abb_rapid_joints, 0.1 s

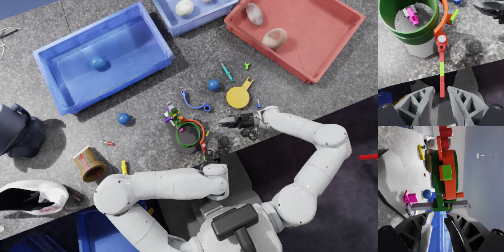R joints -14 -23 -36 -85 -41 -36 -59, 405 -178 141, 33 94 -4, 12 0 99, 20. L joints -18 -71 6 -132 -175 -7 82, 247 -34 212, 30 -9 -95, -30 -95 -1, 17. Camera 191 77 1257, 22 -10 -97, -41 -91 0
T_ROB_R: MoveAbsJ [-13.5,-23.0,-36.2,-84.5,-40.9,-35.7,-59.4], vmax, fine, tool0;
T_ROB_R: g_MoveTo 19.8;
T_ROB_L: MoveAbsJ [-18.5,-70.6,6.5,-131.8,-174.7,-6.6,81.6], vmax, fine, tool0;
T_ROB_L: g_MoveTo 17.4;

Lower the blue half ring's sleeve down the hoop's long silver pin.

T_ROB_R: MoveAbsJ [-13.1,-22.4,-36.3,-85.9,-38.1,-35.8,-56.8], vmax, fine, tool0;
T_ROB_R: g_MoveTo 18.4;
T_ROB_L: MoveAbsJ [-18.5,-68.8,7.5,-131.8,-171.9,-4.6,80.0], vmax, fine, tool0;
T_ROB_L: g_MoveTo 17.8;
